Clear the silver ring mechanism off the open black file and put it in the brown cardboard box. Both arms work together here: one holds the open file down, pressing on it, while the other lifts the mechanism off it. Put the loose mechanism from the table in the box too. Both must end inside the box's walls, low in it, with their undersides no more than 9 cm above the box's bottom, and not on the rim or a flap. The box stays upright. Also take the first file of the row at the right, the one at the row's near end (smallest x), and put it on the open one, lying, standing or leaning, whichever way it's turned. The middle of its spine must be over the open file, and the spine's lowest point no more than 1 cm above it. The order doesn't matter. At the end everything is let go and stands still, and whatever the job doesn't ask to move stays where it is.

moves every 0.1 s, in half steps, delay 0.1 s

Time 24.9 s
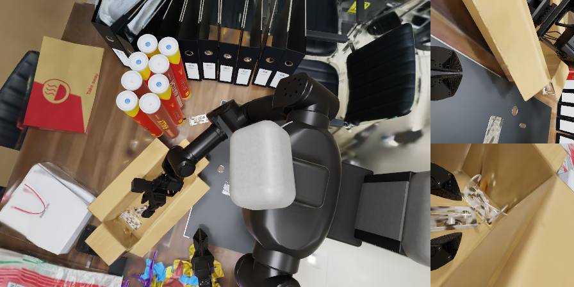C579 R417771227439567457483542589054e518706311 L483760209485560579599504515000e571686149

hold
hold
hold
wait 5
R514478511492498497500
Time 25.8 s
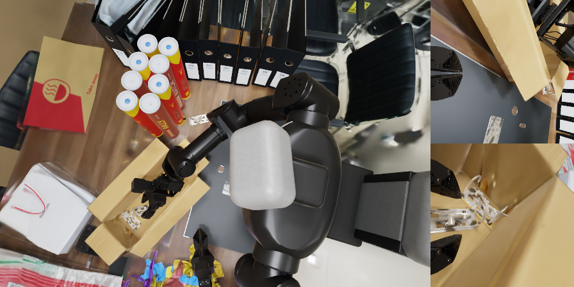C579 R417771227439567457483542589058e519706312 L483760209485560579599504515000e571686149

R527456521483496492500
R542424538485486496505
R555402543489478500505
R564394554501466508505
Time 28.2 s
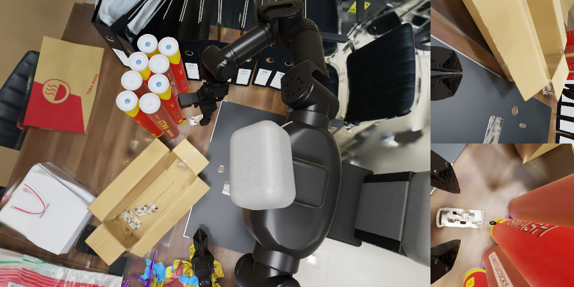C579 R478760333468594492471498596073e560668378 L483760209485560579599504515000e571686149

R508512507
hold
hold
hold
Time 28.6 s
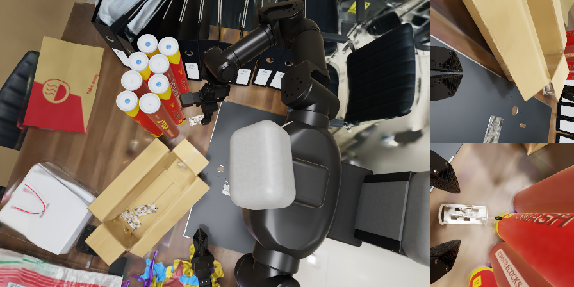C579 R480763334468595494473497596073e561669378 L483760209485560579599504515000e571686149

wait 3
R493522494
R490544492
R495556489500502500500
R499552494
R500542496
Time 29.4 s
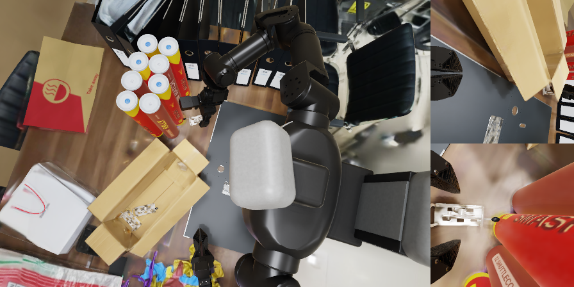C579 R477770333466594495474496596073e559673376 L483760209485560579599504515000e571686149

R500534496500502500500
R500520496500502500460
R505510498499502498460
R500504500500500500460
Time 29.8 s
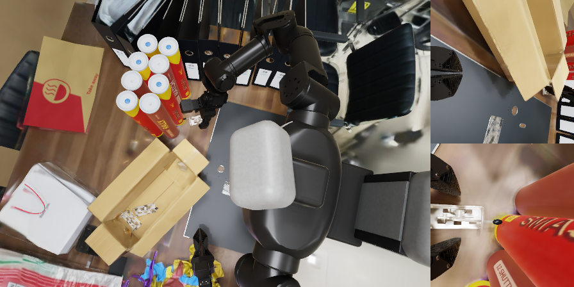C579 R477776333466594495475496597058e559676375 L483760209485560579599504515000e571686149

R500502500500500500460
R503502501500500500460
R503502501502500499460
R503502501502500499460
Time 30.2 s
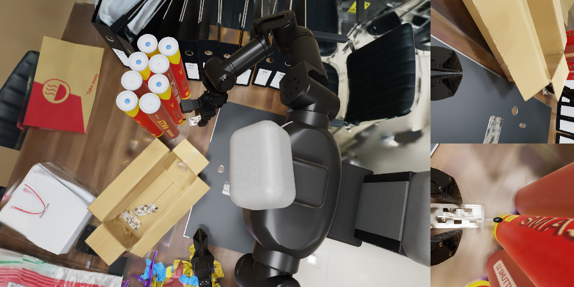C579 R477776333466594495475496597042e559676375 L483760209485560579599504515000e571686149

hold
hold
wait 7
R509474496497498499490
R519446494496496500490
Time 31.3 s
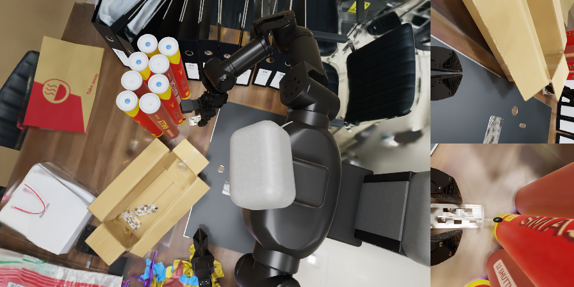C579 R478775332467594495475496597042e559675375 L483760209485560579599504515000e571686149

R506402480493492503490
R495376465492490506490
R474366444490490511490
R463370433488490512490
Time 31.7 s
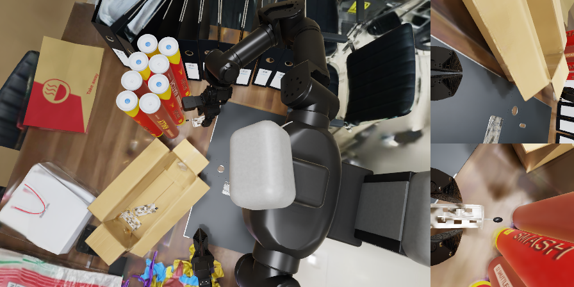C579 R482758326468594487469502595042e560668378 L483760209485560579599504515000e571686149

R452380419486488513490
R444388411484490514490
R438404397483490512490e427538478
R433418392485492511490e410548466
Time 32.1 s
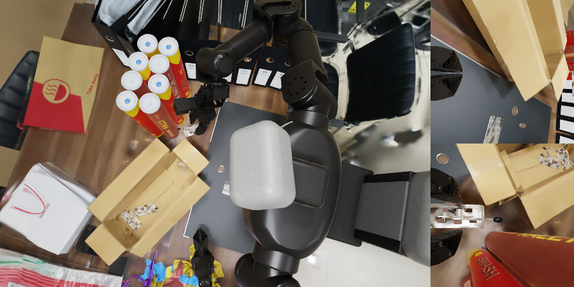C579 R475736309464590476462510592042e552668377 L483760209485560579599504515000e571686149

R428442379485496507490
R429462378490498502490
R435492376493502499490
R437512381495506498490
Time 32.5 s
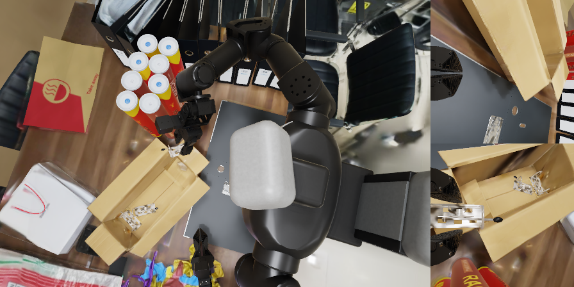C579 R461727286463587468460516590042e533678367 L483760209485560579599504515000e571686149

R456526408498508495490
R467526432499510494490
R479514468501506497490
R491500489
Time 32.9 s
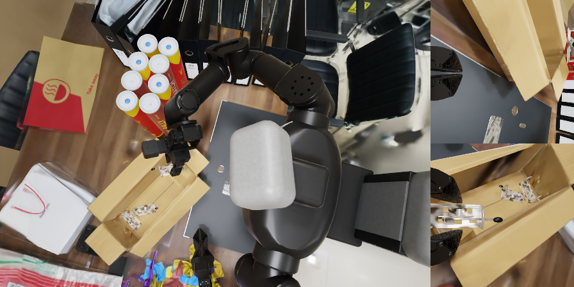C579 R454732269464588469465518592042e519683355 L483760209485560579599504515000e571686149

R493494503
R495494502
R495496502
R495496502
R494494501
R496494500
R496496500
R496496500
R496496500
R496496500
R496496500
R496496500
R496496500
R498496501
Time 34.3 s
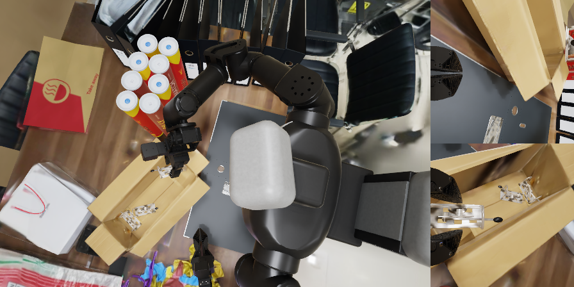C579 R453732268464588469465518592042e518684354 L483760209485560579599504515000e571686149

hold
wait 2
R490518478501504497490
R481538458502510495490
R477570440504514489490
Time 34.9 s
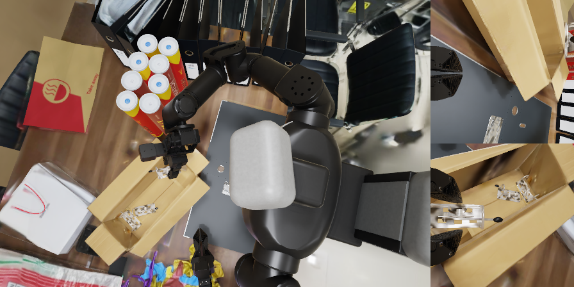C579 R451734266463588471468518593042e517685351 L483760209485560579599504515000e571686149

R474592437506516484490
R474606448508516483490
R473608460509516485490
R480600476508512488490
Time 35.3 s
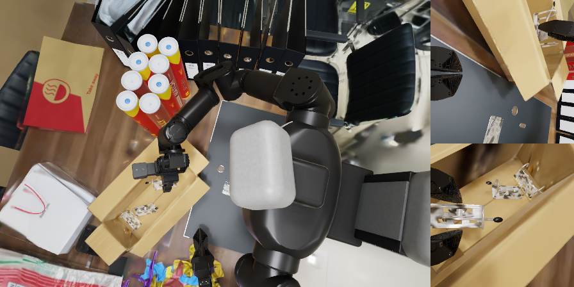C579 R444751255468592478480516597042e510690337 L483760209485560579599504515000e571686149

R485586482507508490490
R490570492506506493490
R493556490505502496490
R499544492
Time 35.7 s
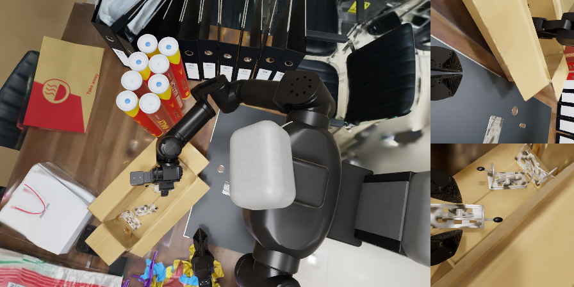C579 R440766252472595483487513598042e507693327 L483760209485560579599504515000e571686149

R500536496504500498490
R502522499504500498517e493492494
R504510498502500499517e493492499
R502502499502500499515
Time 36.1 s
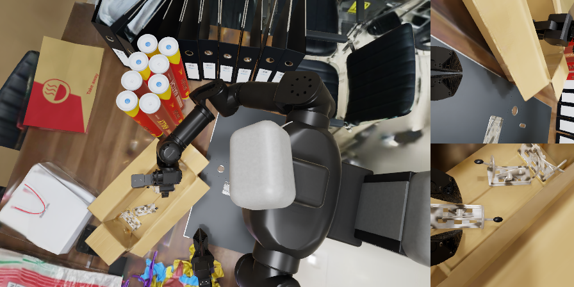C579 R440771251473595485487512598047e506693324 L483760209485560579599504515000e571686149

R503504501502500499507
R503504501
R503504501
hold
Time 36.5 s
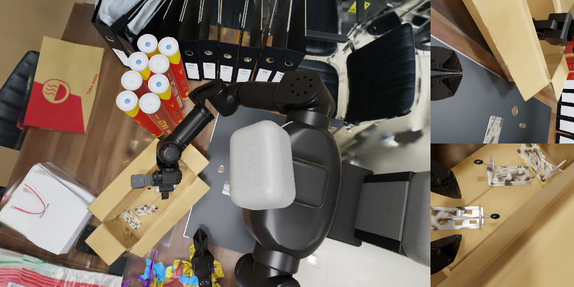C579 R440772251473595486487511599057e506692324 L483760209485560579599504515000e571686149

hold
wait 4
R503478501494496505500
R505456502490492511500
R514420511481484522500
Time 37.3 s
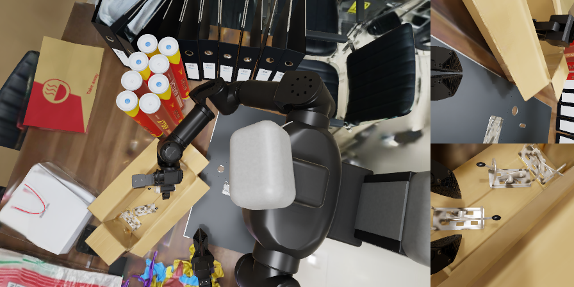C579 R440769251471594483485513598057e507692328 L483760209485560579599504515000e571686149

R521394512476476529500
R534382535474470536500
R544378548475466538500
R554394576479470536500
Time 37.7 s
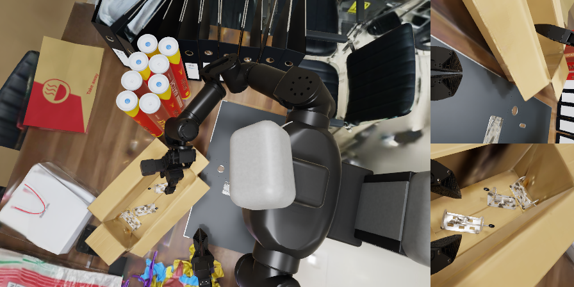C579 R445749255457582461464524590057e519689348 L483760209485560579599504515000e571686149

R555404587481474535500e631452619
R561424600485478529500e646442603
R565432604487482525500
R566444613493486523500
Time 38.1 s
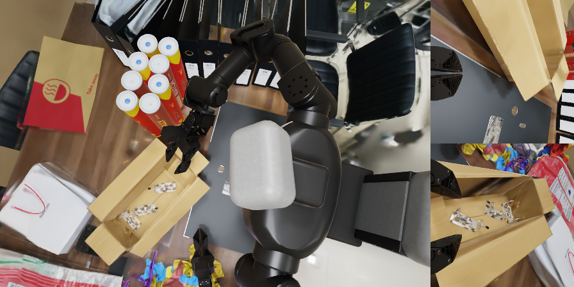C579 R456730273449564442442524578057e544677371 L483760209485560579599504515000e571686149

R572452615497486521500
R574462616500484520500
R576468615506482517500
R579472616511482515500
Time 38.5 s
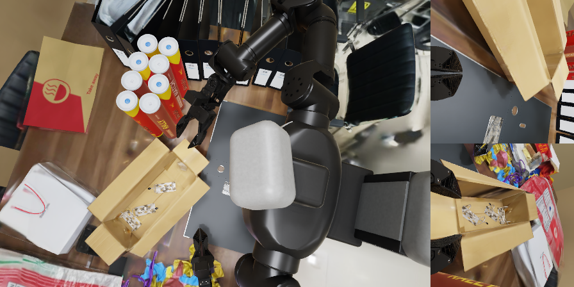C579 R469719295447552433429516569057e571653380 L483760209485560579599504515000e571686149

R581472615513482514500
R583472614518484510500
R584472613519484509500e541382459
R583466610521482508493e532394455
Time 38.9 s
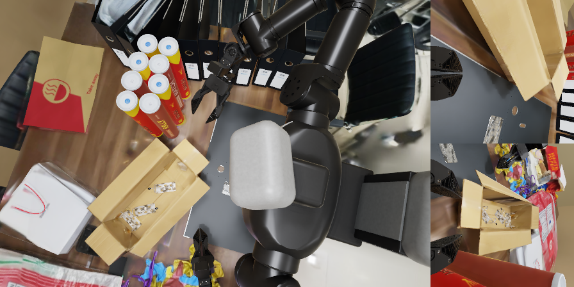C579 R485711316450552431419501559057e586628376 L483760209485560579599504515000e571686149

R587472610524482504493
R587466605524484504491
R587464605526486504494
R588462603528486503493
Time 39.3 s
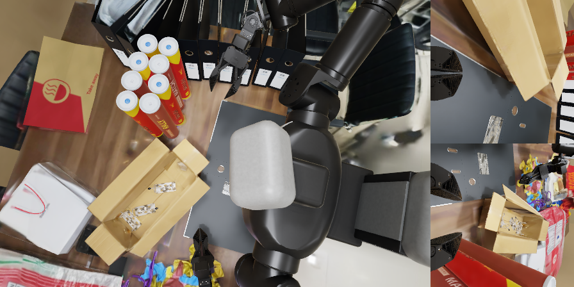C579 R503703337457561433412489546050e593611367 L483760209485560579599504515000e571686149

R590460602529486502495
R592460601529488500493
R594462600528488498495
R597466597529490496493e516474467
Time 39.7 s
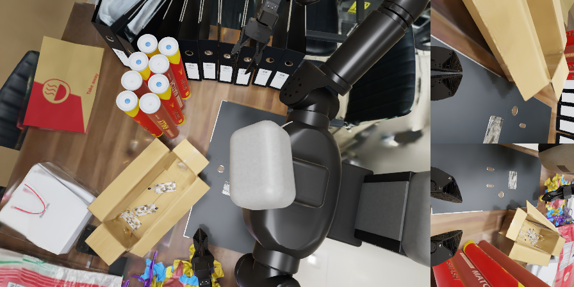C579 R522695356464572441407480532043e600604358 L483760209485560579599504515000e571686149

R597466597531490495495e515478469
R603472596531490490493
R600476595528492489495
R602482594527492488493
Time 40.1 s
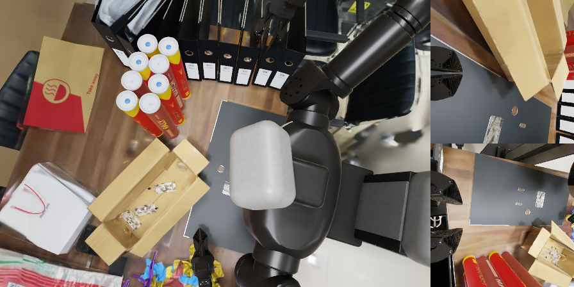C579 R543689374473585454404480519036e603601353 L483760209485560579599504515000e571686149

R605486595527492488495
R606494593524494485493
R607502590523494483495
R602508583520494482500
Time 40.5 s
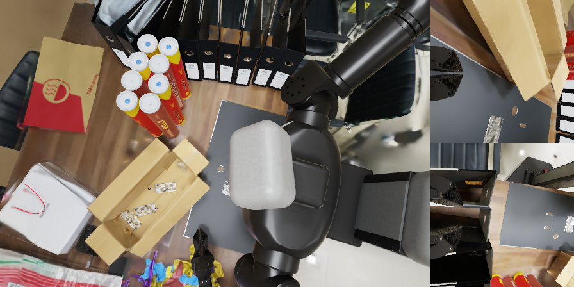C579 R565687393485594469401487510029e606604353 L483760209485560579599504515000e571686149

R597510579519496483500
R576510560513496485500
R556506545510498489500
R526504523506498495500e509520505
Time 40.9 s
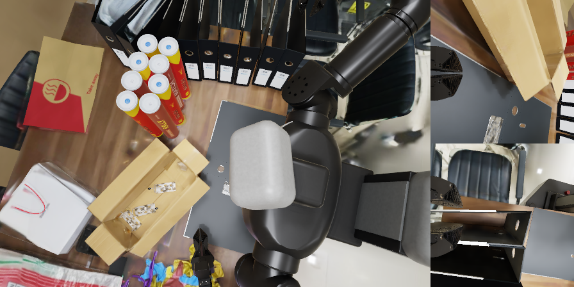C579 R582689407498598480400499505027e607610357 L483760209485560579599504515000e571686149

R508500507e509512500
hold
hold
hold
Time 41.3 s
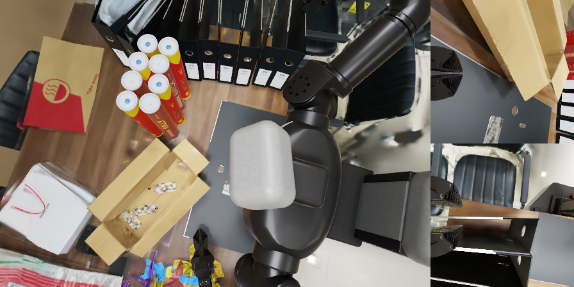C579 R585689408499598482400500504027e607613358 L483760209485560579599504515000e571686149

R496520491491502500500
R493538484485506500500
R497550479480504500500
R502548481480502500500
R505546482482500499500
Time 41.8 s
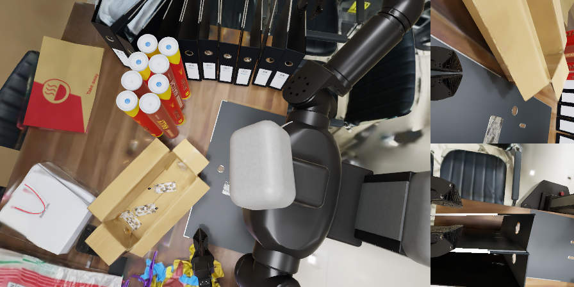C579 R583696405497596472400499506027e605616362 L483760209485560579599504515000e571686149

R503544483484500498500e493540523
R504526489491500500473e500526511
R498510496498500501473
R501498502500500500481
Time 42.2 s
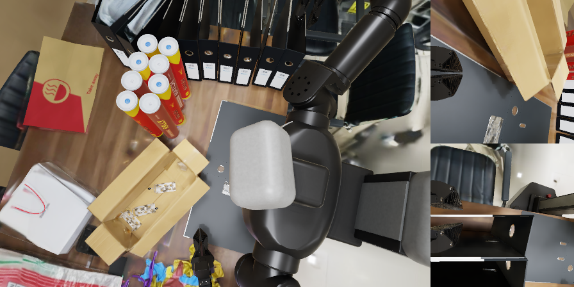C579 R584703402498593463400500506011e603622366 L483760209485560579599504515000e571686149

hold
hold
hold
hold
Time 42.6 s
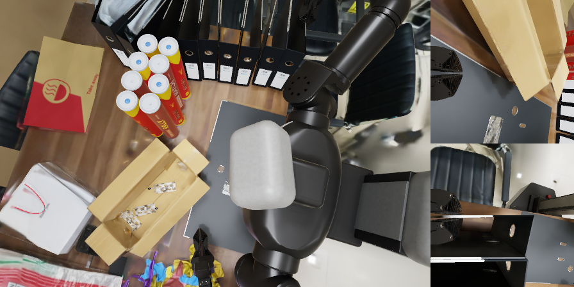C579 R584703402498593463400500506003e603622366 L483760209485560579599504515000e571686149

R505488496
R507478492
R511472491
R509472491
R505484496
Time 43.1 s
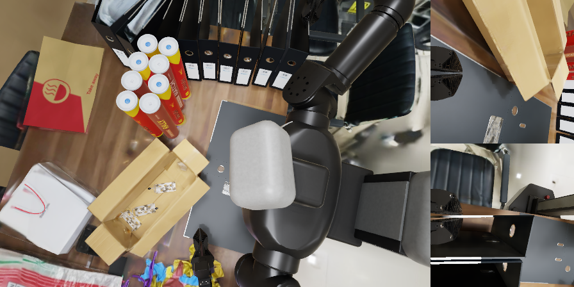C579 R585700401498593463400500506003e603619364 L483760209485560579599504515000e571686149

R502494499
hold
hold
R502496484500506500498
R506494469500514500498
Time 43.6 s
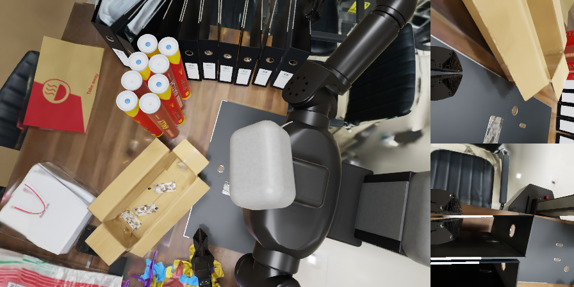C579 R586698400498593463400500507003e605617362 L483760209485560579599504515000e571686149

R505494447501520502498
R504498430501524502498
R496498409501524502498e554452405
R490500397500524500498e543448397
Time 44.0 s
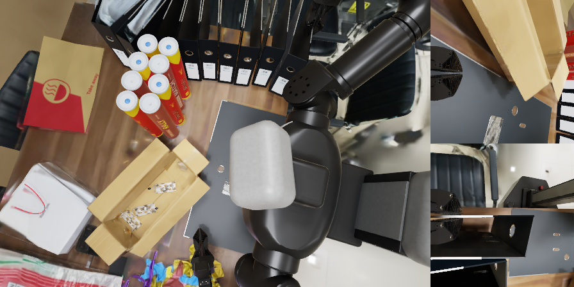C579 R587698389492593464402500522003e612609350 L483760209485560579599504515000e571686149

R474500389499524503498
R463500389498524501498
R453498392498524501498
R446500395498524501498
